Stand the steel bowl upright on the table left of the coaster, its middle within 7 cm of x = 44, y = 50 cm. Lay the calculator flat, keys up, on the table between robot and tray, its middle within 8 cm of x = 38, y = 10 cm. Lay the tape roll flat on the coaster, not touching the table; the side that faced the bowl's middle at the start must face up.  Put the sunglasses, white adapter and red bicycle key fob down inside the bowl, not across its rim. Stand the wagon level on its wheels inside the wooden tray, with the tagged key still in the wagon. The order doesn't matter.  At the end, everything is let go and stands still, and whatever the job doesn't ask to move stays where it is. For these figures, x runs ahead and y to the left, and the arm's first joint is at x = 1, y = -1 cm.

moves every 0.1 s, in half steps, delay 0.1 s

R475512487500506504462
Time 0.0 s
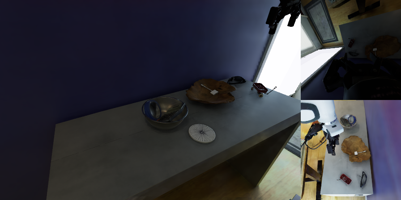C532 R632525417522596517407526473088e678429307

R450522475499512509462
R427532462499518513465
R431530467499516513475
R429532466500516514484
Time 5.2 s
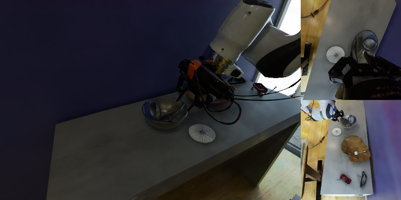C532 R525580362464591518431460560049e630446337

R484498506
R486496507
R487496506
R488496504
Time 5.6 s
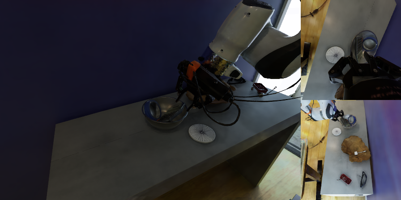C532 R524580363463591518431460560049e629447336

R489498502
R492500502
R494500501
hold
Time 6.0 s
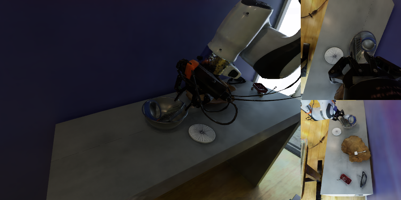C532 R523580363462591518432459561049e629447336

hold
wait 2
R489526510
R478550519
R472564525
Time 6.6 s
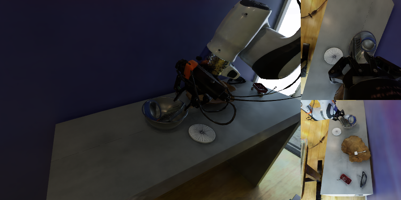C532 R522581364462591519432459561049e627449337

R470568521
R469564515
R468556513e451548495
R470548509e457542489
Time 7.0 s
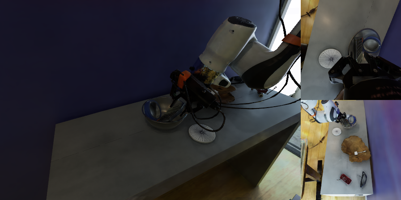C532 R519591367462591518432460562049e621455338

R477538506
R486526500501496498494
R492514502500496500494
R498504503500496500495
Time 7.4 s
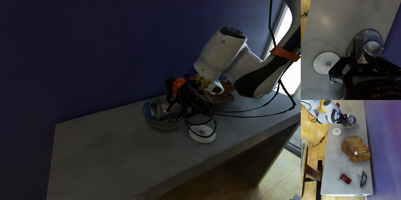C532 R516596367462591518433460562043e616459337

hold
hold
hold
hold
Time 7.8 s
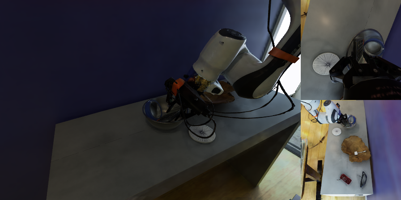C532 R516596367462591518432460562043e616460337

hold
hold
hold
R496478502500500500488
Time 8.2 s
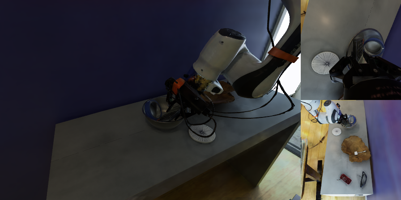C532 R516596368462591518432459561043e616460338

R494458506500500500488
R496458507500500500460
R501466506501502498468
R509478504502502494469
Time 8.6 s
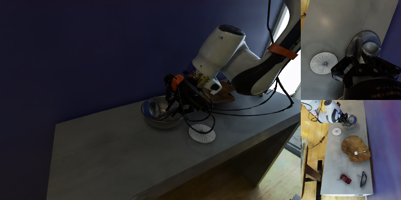C532 R513592369459590517433458561024e618459339

R513492499502502494476
R519502496501502491479
R519506496501502491481
R519506496500502493481
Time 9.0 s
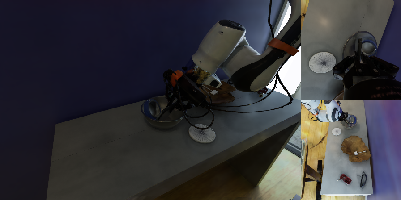C532 R513590369460590518433458560018e619458339

R517506496500502493481
R517506496
R516506498
R514506497
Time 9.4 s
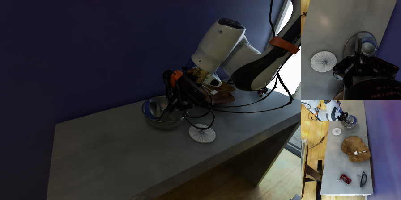C532 R514590369461590518432459560018e619457339

R511506498
R511508498
R508506498
R508506498
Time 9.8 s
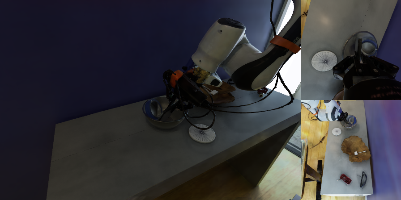C532 R514589369462591518432459561018e619457339

R506506499
R506506499
R504506498
R504506498
R504506498
R503460499
R503414499
R503370499
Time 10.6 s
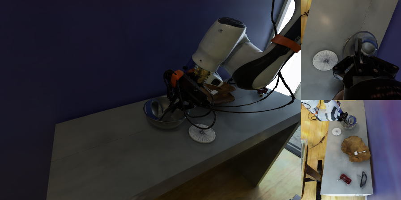C532 R516589369464592518431461562018e622454339

R498330503501496506490
R496354507505496508490
R531374511505484510490
R565400513506472513490
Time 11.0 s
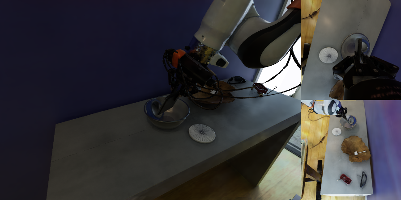C532 R517571368464592517430462560018e632446340

R589434517505466515490
R594452525507464519490
R589466524509464520490
R584474521510464521490
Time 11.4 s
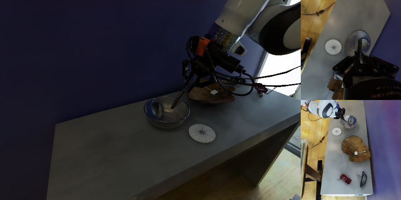C532 R532567370460591509421461548018e644440342

R572474520510468521490
R547470523511476519490
R542470527511478519490
R545470529510476521490
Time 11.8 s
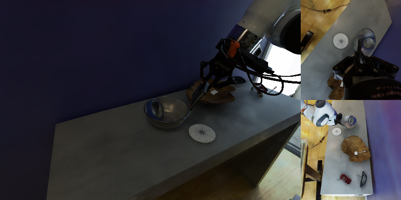C532 R546569370456590504416457535018e655437346

R554472530509472523490
R557474534508470524490
R557476534507468526490
R552474534505466529490
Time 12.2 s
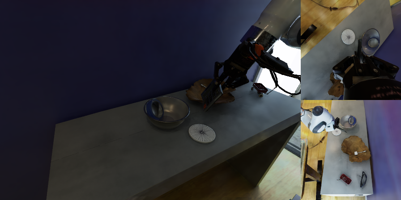C532 R559570371455589500413456522018e665437351

R546470532504466531490
R544468531504466531490
R547468530502466530490
R549468531503468528490
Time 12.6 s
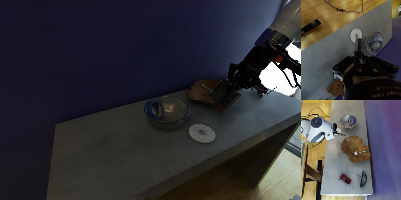C532 R574573373451587492413451503018e685442360

R552468534502468530490e673582545
R554470535502468530490
R554470537503468528490
R556470539503470528490
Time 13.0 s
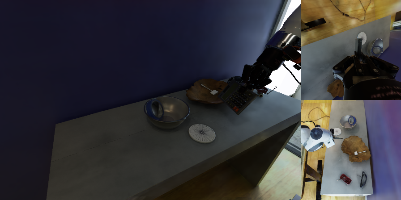C532 R588574374449584482416447487018e706450363

R558472542505470529490
R560474543506472528490
R559486545504474531490
R558500547503476533490e634634465
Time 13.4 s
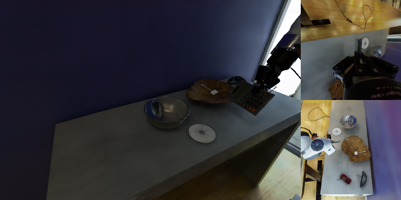C532 R601575375449581472423442473018e727462360

R556514550503478533490
R540540552498486537490
R525560554494494539490
R513578554491498540490
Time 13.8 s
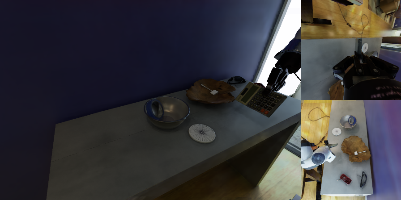C532 R610580375443573463435432466018e740476355

R501562550495502530490
R493564548496504524490
R490566546497506519490
R491560544499506513490
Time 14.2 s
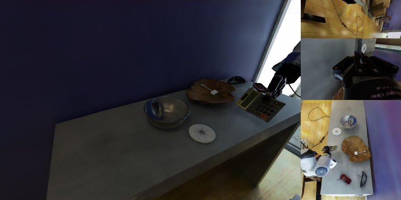C532 R612588376435563459445423468018e746490355

R492564542502506508490
R492562542504506505490
R493554541503506502490
R495544542504508500490
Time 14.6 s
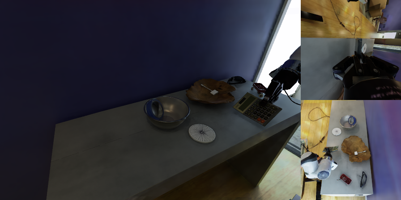C532 R611593377433560457448420469018e747496357

R496534540504508500490
R498530539507508500514
R498528539507508500511
R498528539507508500511
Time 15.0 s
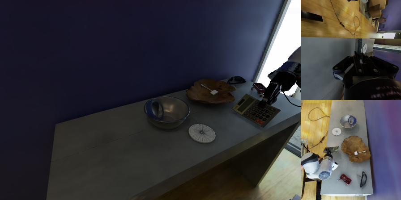C532 R611594377433560457448420469024e747498358

R497524534504508500500
R495516523502506501500
R494508513
R494502506
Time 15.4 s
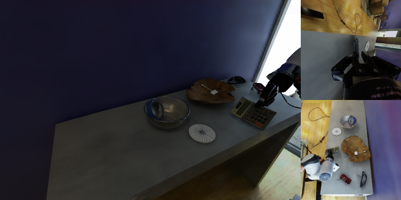C532 R611598382431561460447421469029e746500359

hold
hold
R504498498
R504498498
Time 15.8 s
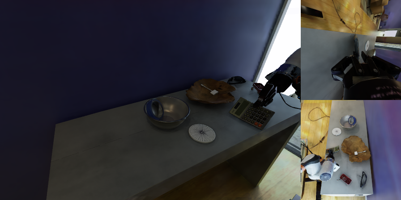C532 R610598382431561461448420469029e746501359

R506508499499500497516
R506516499499500497516
R506522499499500497514
R504520500501500498505
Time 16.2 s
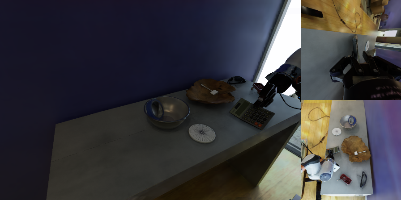C532 R611599382431561461447421469045e746501360

R502518501
R502518501
R501520503
R501522503
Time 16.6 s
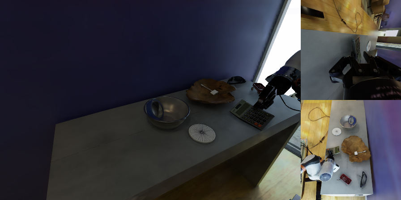C532 R612601382432562461446421469045e746501360

R499516502
R498510503
R496506502
R496504502
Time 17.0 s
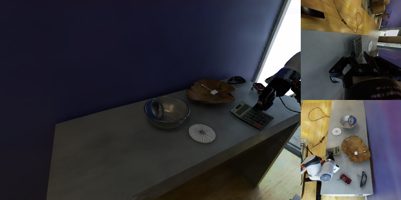C532 R612603382432562461446421470045e745502361

R497504501
hold
hold
hold
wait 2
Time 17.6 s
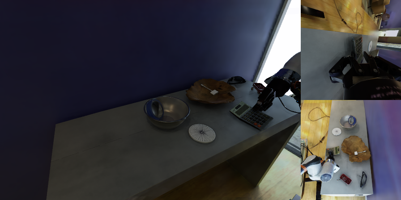C532 R611604382431561461447421469045e745503361

hold
hold
hold
R528496516
R553496529
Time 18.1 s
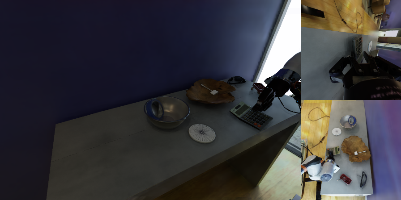C532 R611604382431561461447421469045e746503360

R569494537
R562442526
R543390514
R496366500497502493486
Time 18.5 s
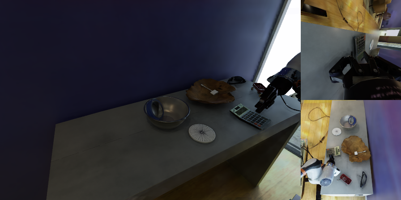C532 R618601389430561463447421468045e748501356

R459364483500504486486e477384495
R433404467499506476488e446374539
R422446462501506469500
R418478464501508465500
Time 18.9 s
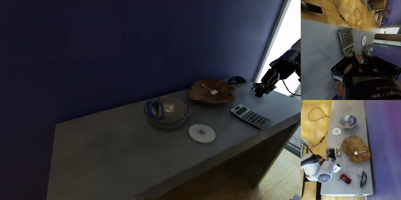C532 R609583389430563467445423469031e746493357

R445496474501506469500
R447500483503508469500
R447500490505510470500
R436496492508512469500
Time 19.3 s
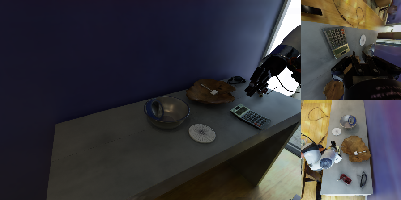C532 R596581386435570469437428470031e733482368

R452498493507510471500
R448498495508510469500
R444498502511512469500
R433496504511514469500
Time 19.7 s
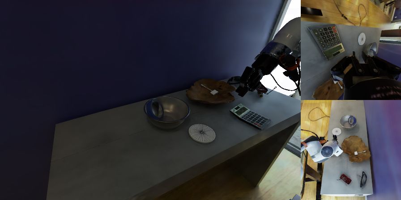C532 R585580383440575473430434472031e718472376

R448498507508512472500
R444498506510512470500
R440496509510514470500
R430494509511516469500
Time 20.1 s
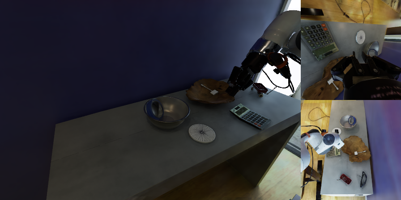C532 R574579382447581476424442472031e701463379

R445496512510514473500
R442496513512514474500
R438496515512516474500
R429496514511518472500
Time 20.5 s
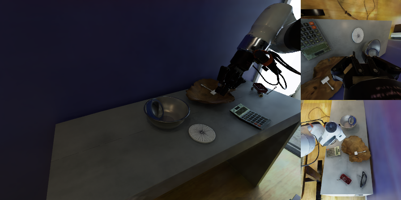C532 R563578381454586481418450473031e684456377

R444494514509516475500
R440494511510516473500
R438496512510518470500
R435498513510518470500
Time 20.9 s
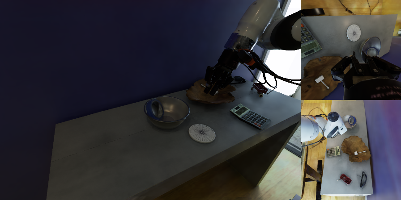C532 R552577380460591486413458475031e669453374

R446496510509516475500
R453504510508516477500e419486460
R466512512507516478500e429492466
R475518513506514480500
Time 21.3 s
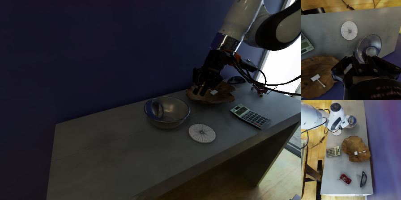C532 R542578379467594491409465477031e658452371

R479516510505514482500
R485512509504512483500
R487510509503512485500
R490510508503510485500
